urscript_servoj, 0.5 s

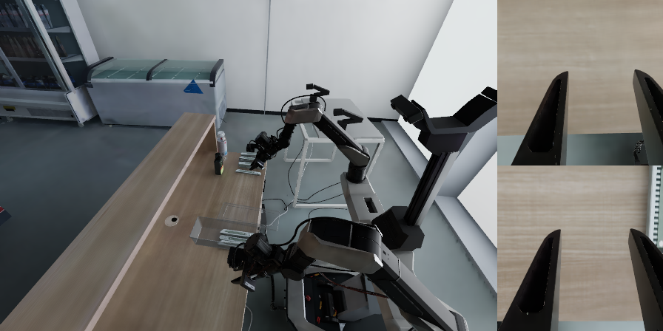R joints -8 135 -65 -28 5 -4, 504 -398 104, 64 -1 -77, -4 -100 -2, 34. L joints -18 133 -64 -31 12 -9, 500 204 136, 71 -4 -70, -6 -100 0, 33. Camera 422 538 864, 8 -78 -62, -99 -11 0
servoj([-0.1434, 2.3540, -1.1321, -0.4869, 0.0811, -0.0692]) # right
rq_move(174) # right
servoj([-0.3197, 2.3200, -1.1191, -0.5368, 0.2070, -0.1569]) # left
rq_move(176) # left

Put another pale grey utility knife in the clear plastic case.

servoj([-0.2457, 2.4004, -1.1859, -0.4625, 0.1443, -0.1333]) # right
rq_move(171) # right
rq_move(174) # left
